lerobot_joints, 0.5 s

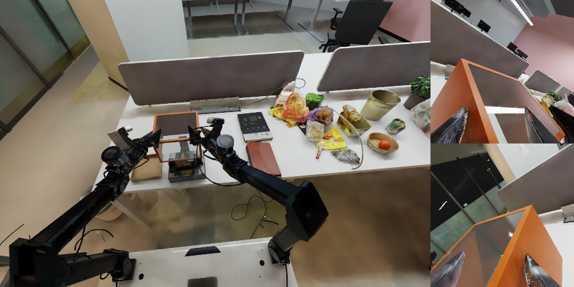R joints 35 90 63 31 1 35, 424 -17 324, 83 55 6, 48 -65 -59, 63. L joints -14 75 51 30 17 -36, 415 149 331, 85 -52 7, -46 -68 58, 64. Camera -89 -68 831, 64 -3 -77, -9 -100 -3
{"right_j1.pos": 34.8, "right_j2.pos": 89.9, "right_j3.pos": 62.6, "right_j4.pos": 31.2, "right_j5.pos": 0.5, "right_j6.pos": 35.3, "right_grip.pos": 72, "left_j1.pos": -14.3, "left_j2.pos": 74.6, "left_j3.pos": 50.9, "left_j4.pos": 29.6, "left_j5.pos": 16.9, "left_j6.pos": -35.6, "left_grip.pos": 73}

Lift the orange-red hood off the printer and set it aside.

{"right_j1.pos": 36.1, "right_j2.pos": 88.2, "right_j3.pos": 68.7, "right_j4.pos": 24.8, "right_j5.pos": -5.2, "right_j6.pos": 35.0, "right_grip.pos": 71, "left_j1.pos": -15.8, "left_j2.pos": 73.7, "left_j3.pos": 57.3, "left_j4.pos": 23.1, "left_j5.pos": 21.9, "left_j6.pos": -35.3, "left_grip.pos": 72}
